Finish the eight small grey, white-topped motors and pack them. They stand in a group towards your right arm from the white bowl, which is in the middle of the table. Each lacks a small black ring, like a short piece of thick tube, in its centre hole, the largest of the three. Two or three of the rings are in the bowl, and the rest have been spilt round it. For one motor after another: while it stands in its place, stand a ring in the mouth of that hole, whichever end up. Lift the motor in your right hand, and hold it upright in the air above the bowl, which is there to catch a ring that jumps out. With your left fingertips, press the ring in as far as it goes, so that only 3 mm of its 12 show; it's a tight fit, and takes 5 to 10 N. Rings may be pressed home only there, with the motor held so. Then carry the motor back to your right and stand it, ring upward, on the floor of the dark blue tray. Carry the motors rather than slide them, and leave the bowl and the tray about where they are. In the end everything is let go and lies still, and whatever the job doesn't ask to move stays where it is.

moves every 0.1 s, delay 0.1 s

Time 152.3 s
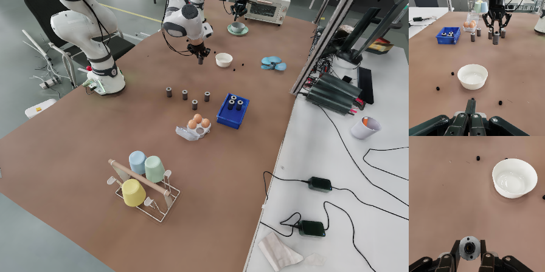C555 R511665509517586548595499468031e419536441 L566647600469550419406500535000e496535657

R564493560500498501490 L484497446488504506500
R561495560502498502490 L482493431485505507500
R558497557503498502490 L481489423483505508500
R553499551503499502490 L481487421482505507500
R549498547503499502490 L481489423483506507500
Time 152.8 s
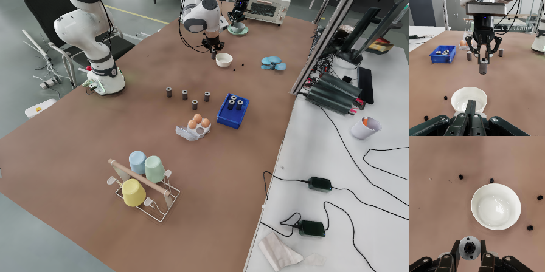C555 R532665525517587546596497470031e434544451 L559646579463534413408499539000e500539652

R543497544502499502490 L483494430486506506500
R538494542502499502490 L485499435488506505500
R532492538 L486505442490505505500
R527491535 L487507446491505505500e511530470
R520490529 L489513455492504505500e513532472
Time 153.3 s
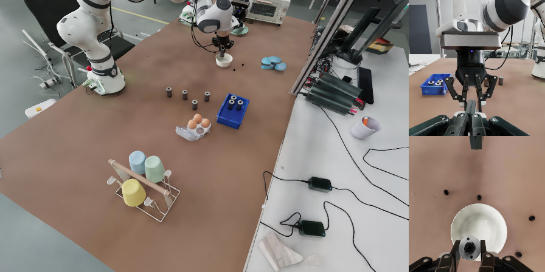C555 R545667535515587547596498473031e444554456 L552643554457514411410500543000e504547643

R515490526 L492517462492504505500
R509490522 L496520473494503503500
R505489519 L498523481496503502500
R503489518 L499520487497502501500
R501489517 L498514489
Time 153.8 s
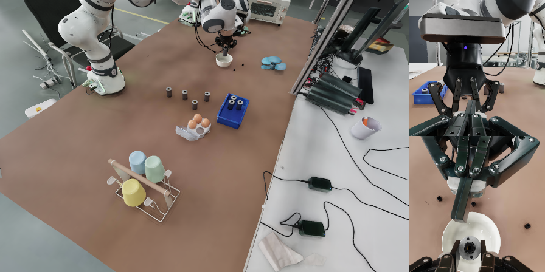C555 R550667538515587548596499473031e447557458 L549650544454505411411500546000e506556634

R501489517 L498507491
R500489517 L498502492
R500489517 L498499493
R500489517 L498498494
R500489517 L498498495
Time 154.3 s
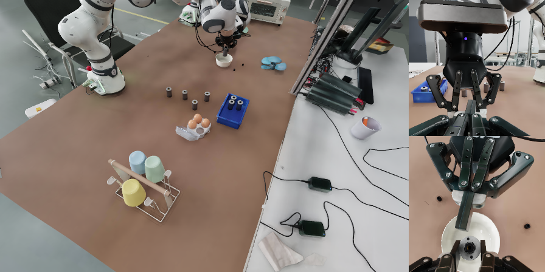C555 R550667538515587548596499473031e447558458 L549653542454505411411500546000e507560632

R500489517 L498499495
R501490515 L498499495
R501493510 L498499496
R500496503 L498499496
L499500497
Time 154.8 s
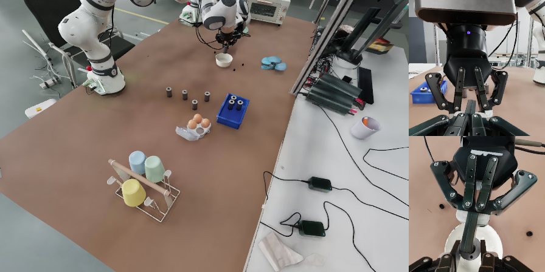C555 R550665543514586548596500472031e448558460 L549653542454504411411500546000e508560632

R500500498 L499500497
L499500497
L498499497
L498500496
L499500497
L499500497
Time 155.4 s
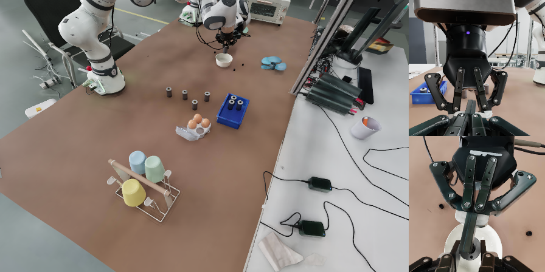C555 R550665542514587548596500472031e448558460 L549652542454504412411500546000e508560632

L499500498
L499500498
L499502498
L499503498
L499505498
L500506497
L500506497
L500506497
L499508497e497511493
